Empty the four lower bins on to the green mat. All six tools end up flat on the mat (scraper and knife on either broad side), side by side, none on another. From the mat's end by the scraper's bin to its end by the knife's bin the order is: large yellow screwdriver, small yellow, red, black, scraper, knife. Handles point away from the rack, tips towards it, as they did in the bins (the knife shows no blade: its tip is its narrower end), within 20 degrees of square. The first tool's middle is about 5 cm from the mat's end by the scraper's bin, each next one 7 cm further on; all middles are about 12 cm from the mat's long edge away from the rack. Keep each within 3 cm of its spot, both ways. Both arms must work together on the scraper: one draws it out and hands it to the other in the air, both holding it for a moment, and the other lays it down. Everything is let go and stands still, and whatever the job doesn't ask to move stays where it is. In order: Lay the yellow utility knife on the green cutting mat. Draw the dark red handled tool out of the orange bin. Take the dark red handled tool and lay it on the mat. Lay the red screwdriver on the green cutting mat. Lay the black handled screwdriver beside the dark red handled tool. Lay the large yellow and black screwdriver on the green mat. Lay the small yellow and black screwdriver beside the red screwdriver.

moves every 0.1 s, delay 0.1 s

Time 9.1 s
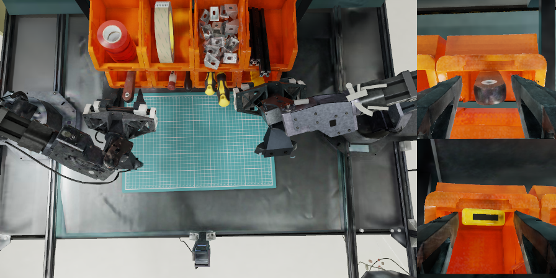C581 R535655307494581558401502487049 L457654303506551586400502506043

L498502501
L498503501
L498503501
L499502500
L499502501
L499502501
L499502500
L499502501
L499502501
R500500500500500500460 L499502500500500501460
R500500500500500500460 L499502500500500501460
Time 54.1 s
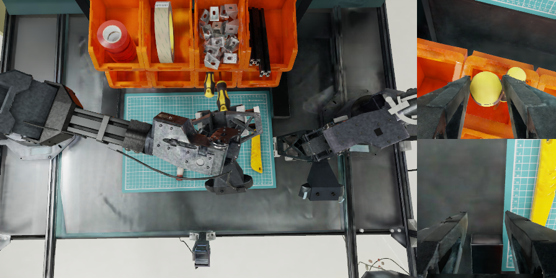C581 R560671269501600503400502497033 L512643284516582555404525490027

L479484424512516501490
L463488437510512502490
L448491450507508503490
L437499468504502504490
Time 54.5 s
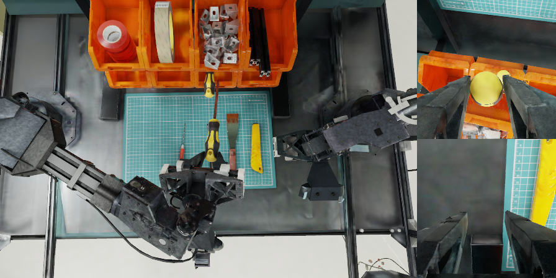C581 R560671269501600503400502497033 L500638258524575561403523510027

L432506480502498506490
L437528487502497508490
L445544490501497508490
L453560493501498509490
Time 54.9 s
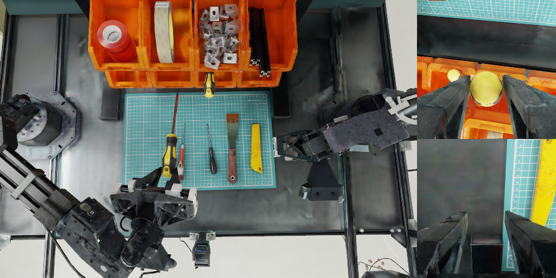C581 R560671269501600503400502497033 L480642254517576563402518506027

L457568495501498509490
L459571496502497509490
L459572496502497509490
L460573496502498509490
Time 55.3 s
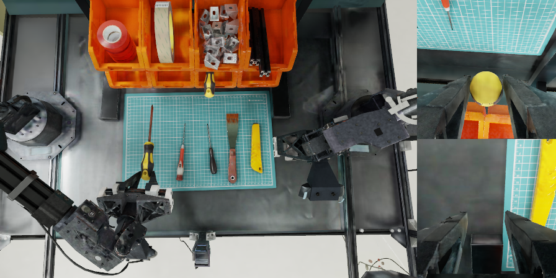C581 R560671269501600503400502497033 L465664253508577564400510501027

L459576496502498510490
L469563497503499508490
L479550499503500506490
L489536500503500504490
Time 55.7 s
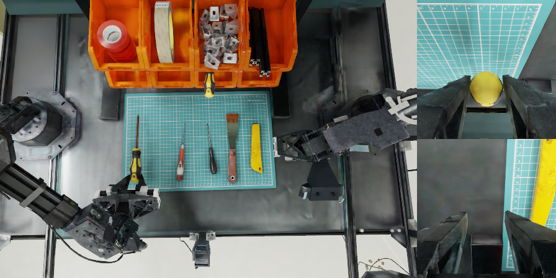C581 R560671269501600503400502497033 L454685252501577564400503498028

L493529501503501504490
L494521501503501504490
L494518502503501503490
L494514501502500503490
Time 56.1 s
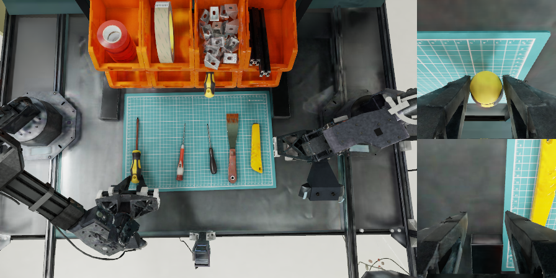C581 R560671269501600503400502497033 L453691252501577564400502498028

L494512502503500503490
L494510502503500503490
L495510502503500503490
L495510502503500503490
L495509502503500503490
L495509502503500503490
L494509502503500503490
L495509502502500503490
L494509502503500503490
L495509502503500503490
L495509502503500503490
L494509502503500503490
L495509502503500503490
L494509502503500503490
L494509502503500503490
L494509502503500503490
L494509502503500503490
L494509502503500503490
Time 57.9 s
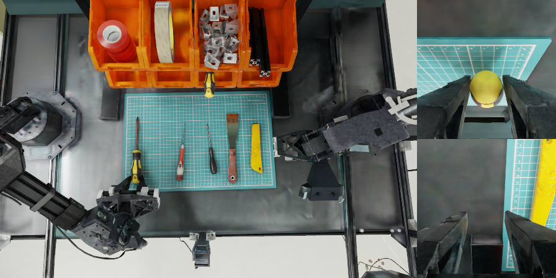C581 R560671269501600503400502497033 L453692252501577564400502498028

L496507502502500503490
L497504500
L497504500
L497504500
L497504500
L497504500
L497504500501500501514
L497504500501500501513
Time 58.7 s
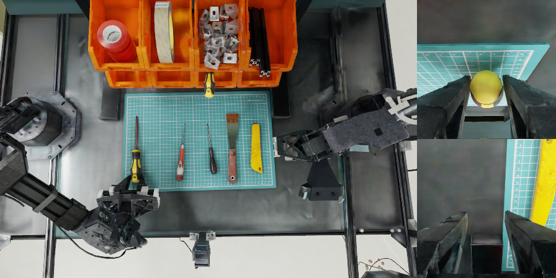C581 R560671269501600503400502497033 L453693253500576565400501498028

L498503500501500501510
L499502500
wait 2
L499495500
L499489501
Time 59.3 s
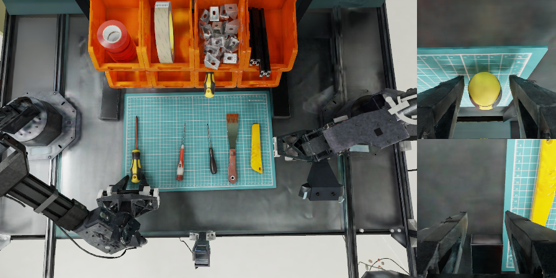C581 R560671269501600503400502497033 L452694253499575566400501498039

L503474504
L507460506499501500500
L525454518497501499500
L542454529496501498500
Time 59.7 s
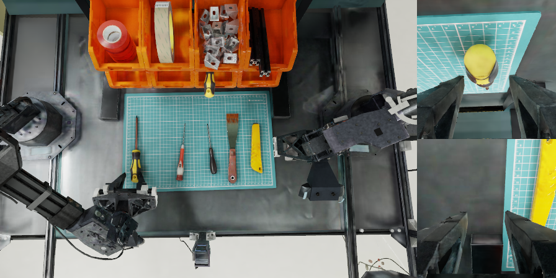C581 R560671269501600503400502497033 L452686255498574567400498499039

L552456539495500498500
L554456540495500497500
L554455540496500497500
L553455539496500497500
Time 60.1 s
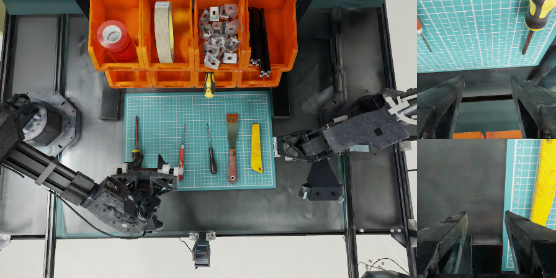C581 R560671269501600503400502497033 L471672268498578563400496501039

L554454540496500496500
L553455540497500496500
L552458540497500497500
L551460540497501498500
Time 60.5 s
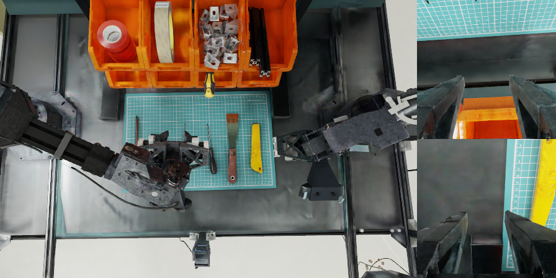C581 R560671269501600503400502497033 L486660280500580560400498503039

L545465536498500498500
L538469530498500498500
L526477520
L518482514
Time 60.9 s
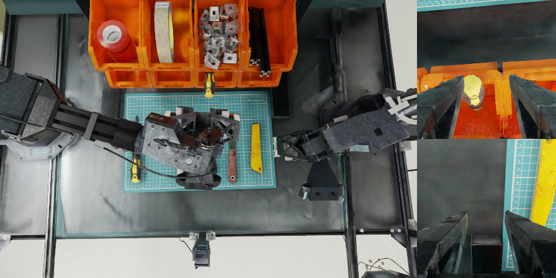C581 R560671269501600503400502497033 L502649291500582557400498504039

L511488508
L506491505
L504493504
L503493504
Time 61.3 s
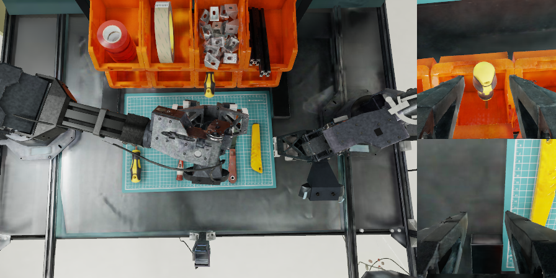C581 R560671269501600503400502497033 L504648292500582557400498504039

L504494504
L503493504
L503493504
L503493504
L503493504
L503493504
L503493504
L503493504
L503493504
L503493504
L503493504
L504494504
L503493504
L503494504
L502495503
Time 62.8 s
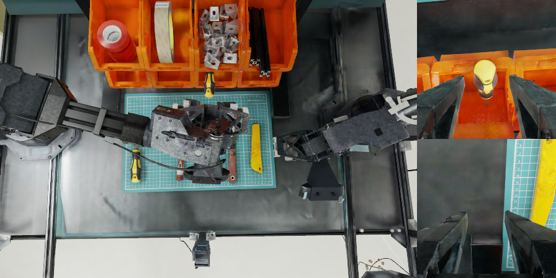C581 R560671269501600503400502497033 L504647293501582557400498504039

L502495503
L502496502
L502495503
L502495503
L502495503
L502495503
L502495503
L502496502
L501498501
L501497500
L500498499
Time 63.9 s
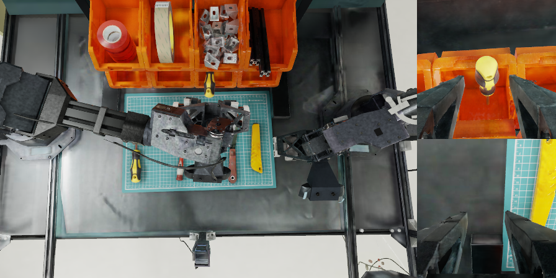C581 R560671269501600503400502497033 L504646293501582557400499504039

hold
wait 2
L500504504
L500509509
L499516518
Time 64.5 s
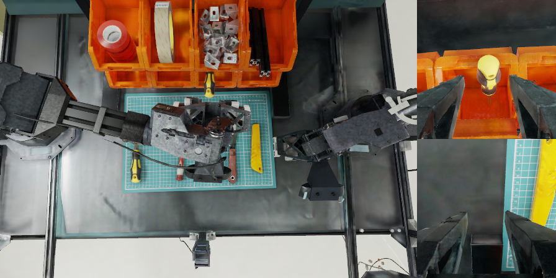C581 R560671269501600503400502497033 L505647294502582557400500504039

L498520524
L498518524
L498513521500498499500
L497506514
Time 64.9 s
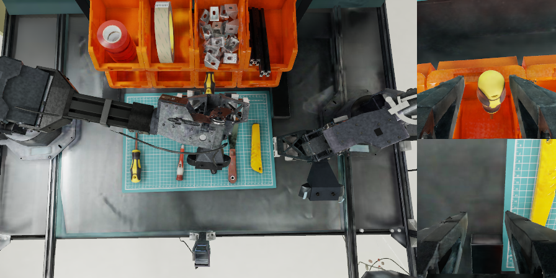C581 R560671269501600503400502497033 L506655302501582557400498504039

L497503508
L497500504
L497497502
L497496501
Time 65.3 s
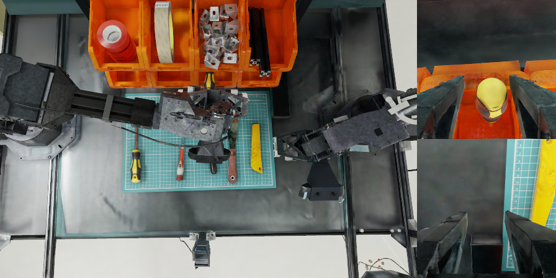C581 R560671269501600503400502497033 L506657304501582557400498504039

L497495501
L497495501
L497495501
L497495501
L497495501
L498497501
L499498501
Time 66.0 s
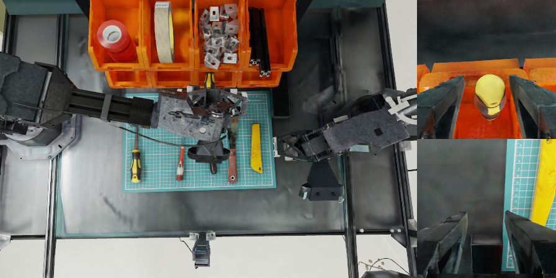C581 R560671269501600503400502497033 L505656304501582557400499503039

hold
hold
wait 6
L499500500500500500461
L499500500500500500461
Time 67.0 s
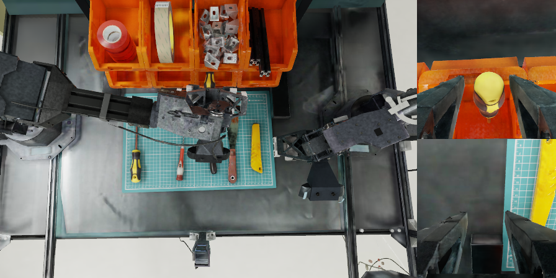C581 R560671269501600503400502497033 L505656304501582557400499503026

L500501500500500500475
L500501500500500500475
L500501500500500500475
L500498495
L500495490
L500489473
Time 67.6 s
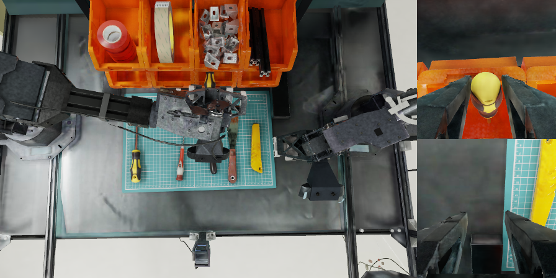C581 R560671269501600503400502497033 L505656304501582557400499502026

L502483459
L503482436503502499490
L502485423507502500490
L499496419509502501490
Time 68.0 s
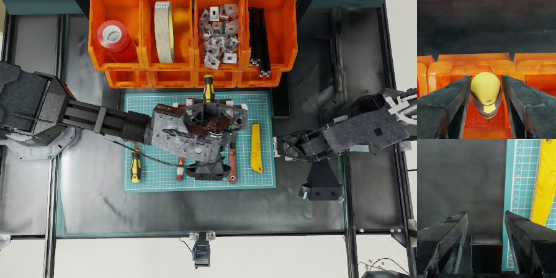C581 R560671269501600503400502497033 L504649291501581559400501501026

L496504420509502502490
L479521444506502501490
L463536466504501501490
L450545486
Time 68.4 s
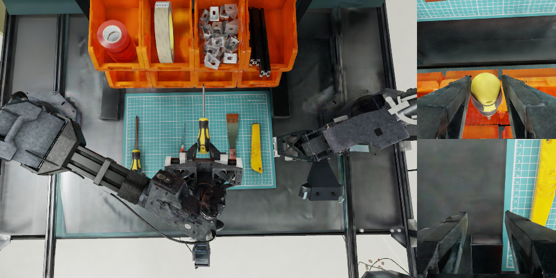C581 R560671269501600503400502497033 L499652268501575566400500502026

L443546493
L442549493499501501490
L443552491
L458557481500500501490
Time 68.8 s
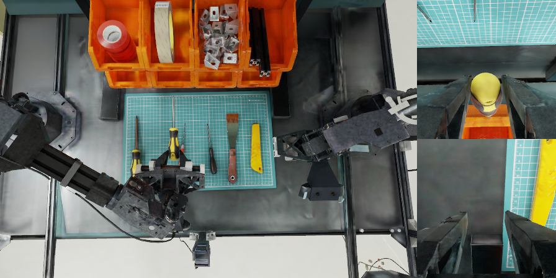C581 R560671269501600503400502497033 L478670266501575566400501500026

L471561473500499502490
L484554476
L489548483502500503490
L493536492502500503490
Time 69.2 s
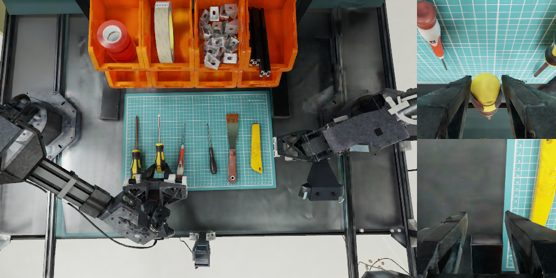C581 R560671269501600503400502497033 L471685259500576565400502498026

L495529497502501503490
L495521498502501503490
L495517498502501503490
L495513499502501503490
